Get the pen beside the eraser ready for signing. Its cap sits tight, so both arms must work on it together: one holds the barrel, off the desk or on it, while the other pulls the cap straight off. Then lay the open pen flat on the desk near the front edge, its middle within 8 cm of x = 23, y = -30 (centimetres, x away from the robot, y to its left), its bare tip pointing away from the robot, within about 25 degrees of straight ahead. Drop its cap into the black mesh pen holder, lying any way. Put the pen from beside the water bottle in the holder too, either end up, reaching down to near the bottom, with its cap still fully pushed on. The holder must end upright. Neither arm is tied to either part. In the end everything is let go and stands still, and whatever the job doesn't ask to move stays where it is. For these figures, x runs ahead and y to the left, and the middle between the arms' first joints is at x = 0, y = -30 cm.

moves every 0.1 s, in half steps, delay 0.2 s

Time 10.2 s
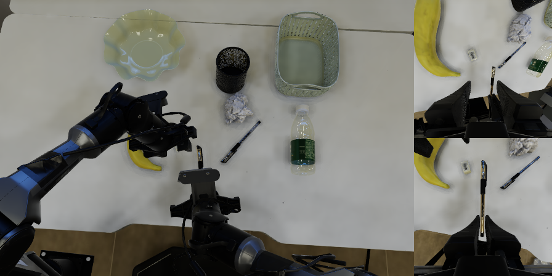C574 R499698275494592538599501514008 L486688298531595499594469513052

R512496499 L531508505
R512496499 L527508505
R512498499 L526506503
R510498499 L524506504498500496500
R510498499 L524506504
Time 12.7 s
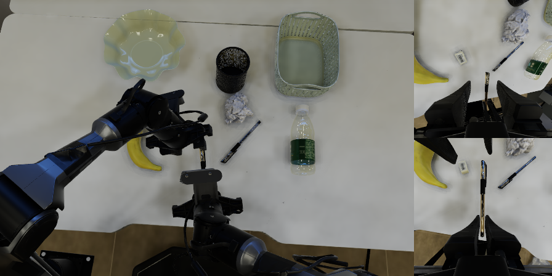C574 R501698275495592538599500513008 L494692300532595496594468512052

hold
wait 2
L506512499500500500492
L516526498500502500492
L524544498500502500482
L528554495500504502485
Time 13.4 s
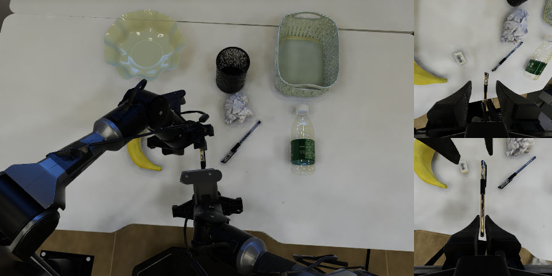C574 R501698275495592539599500513008 L495693300533594496594468512047

L522548496500502502492
L516540494
L508526495
L502520496
L497514494498502500494
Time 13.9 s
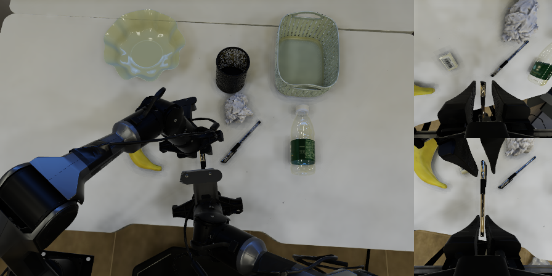C574 R501698275495592539599500513008 L500701300532595497594468511030

L495510492498502500494
L493508493
L493508493
L493508495
L493508495
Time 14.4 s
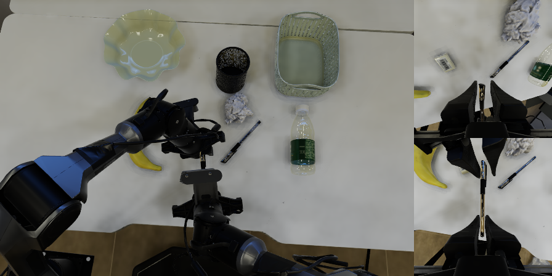C574 R501698275495592539599500513008 L501703300533594497594467511025

L491506495498502502475
L491506495498502502475
L493506495498502502489
L493504495498502502491
L493504495498500502491
